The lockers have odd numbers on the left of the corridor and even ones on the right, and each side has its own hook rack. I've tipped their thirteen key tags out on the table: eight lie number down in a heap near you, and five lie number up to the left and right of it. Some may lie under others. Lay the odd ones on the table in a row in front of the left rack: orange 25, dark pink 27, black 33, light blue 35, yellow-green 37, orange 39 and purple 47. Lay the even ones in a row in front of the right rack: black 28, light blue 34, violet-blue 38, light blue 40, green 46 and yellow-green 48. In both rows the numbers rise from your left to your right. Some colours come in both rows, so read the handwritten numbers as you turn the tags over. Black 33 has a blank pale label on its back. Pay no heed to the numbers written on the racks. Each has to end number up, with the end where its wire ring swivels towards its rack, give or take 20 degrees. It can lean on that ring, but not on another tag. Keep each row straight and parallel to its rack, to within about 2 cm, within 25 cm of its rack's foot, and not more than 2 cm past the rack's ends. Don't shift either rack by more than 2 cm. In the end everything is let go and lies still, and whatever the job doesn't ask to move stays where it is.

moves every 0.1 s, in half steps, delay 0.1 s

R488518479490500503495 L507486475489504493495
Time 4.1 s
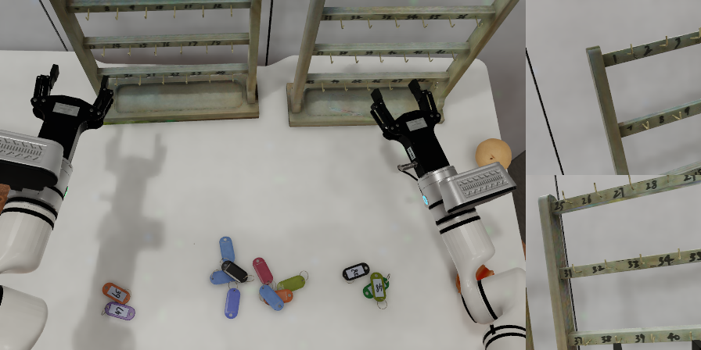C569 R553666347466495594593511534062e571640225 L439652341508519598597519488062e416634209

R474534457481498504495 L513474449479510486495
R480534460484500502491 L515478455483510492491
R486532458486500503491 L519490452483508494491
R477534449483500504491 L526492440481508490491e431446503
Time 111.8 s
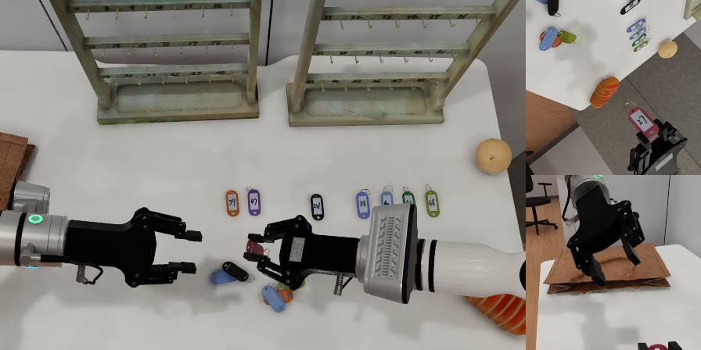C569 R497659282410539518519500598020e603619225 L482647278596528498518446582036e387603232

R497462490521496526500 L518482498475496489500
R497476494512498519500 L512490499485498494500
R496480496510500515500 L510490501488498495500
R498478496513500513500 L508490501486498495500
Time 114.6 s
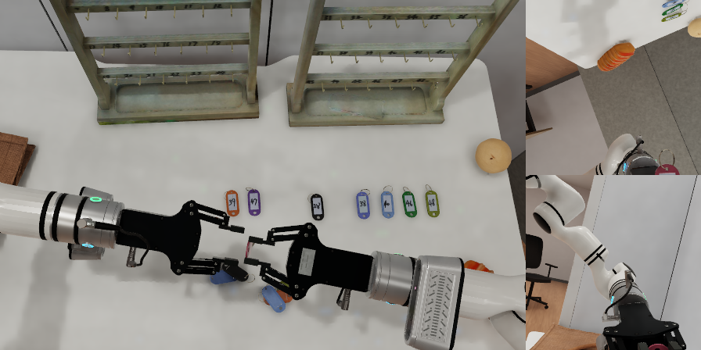C569 R496646279402500519518474595020e590633213 L495653281598513486518467593036e408613248

L514504497
L512504497
L512504497
L508504499500500502495
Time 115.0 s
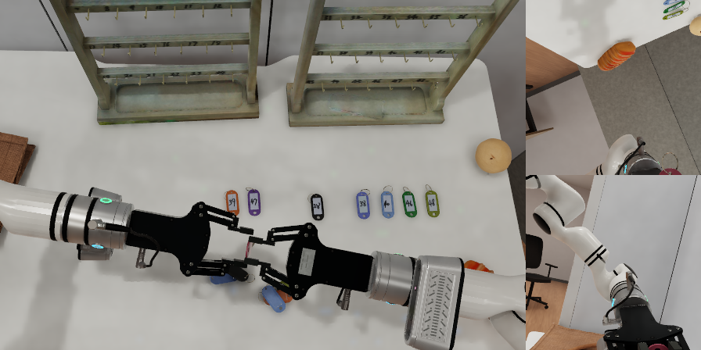C569 R496646279402500519518474595020e590633213 L498653280598513485518467593036e408613248

L504504498500500502495
L500502500500500500491
L500504500500498500491
L500502500500500500491
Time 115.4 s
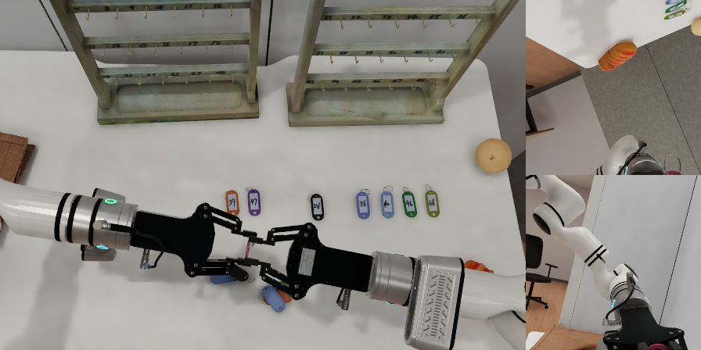C569 R496646279402500519518474595020e590633213 L499653280598513485518467593028e409613248

L498500500500500500491
L498502500502500500491
L500502500502500500493
L500502500500500500495
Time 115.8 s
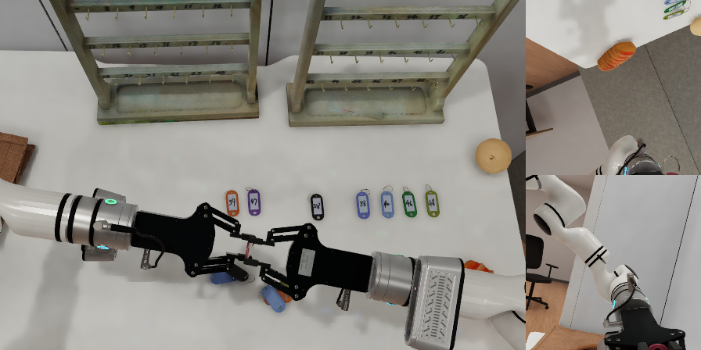C569 R496646278402500519518474595020e590633213 L499653280598513486518467593021e409613248

R500500500500502500516 L500502500500500500495
R502500500500502500516 L500500500500500502506
R521508496496500498512 L479502504504500504500
R539514492495500493500 L459506512507498507500
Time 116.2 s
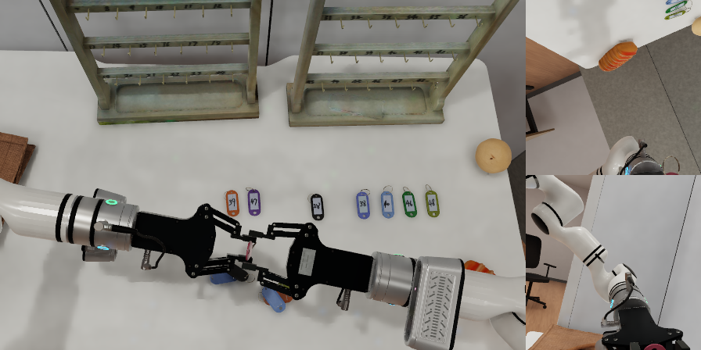C569 R497646279402500519519474595034e590633212 L498653280598514485519467592021e408613248

R541536494490500485500 L444522520513498513500
R531552493486500480500 L441530526518500518500
R523552494488500481500 L445530526518500518500
R514554497488500481500 L449534523520500518500
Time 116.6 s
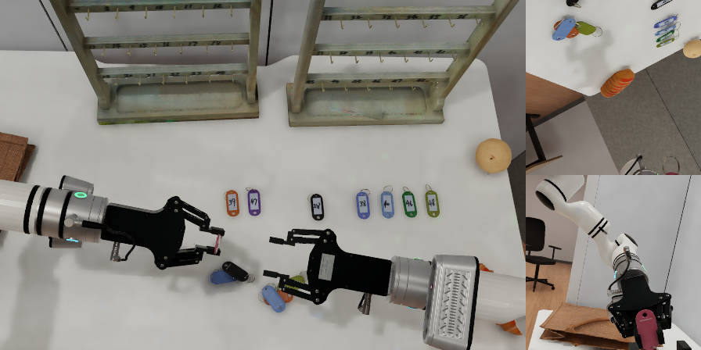C569 R504654278403511519517480596036e594630212 L488658284596525488522459589021e405610248

R506562501486502478500 L449542523522502522500
R502548500490502483500 L462534520516500518500
R498544500490502481500 L463534522518502518500
R496552502484502476500 L459544526524504523500
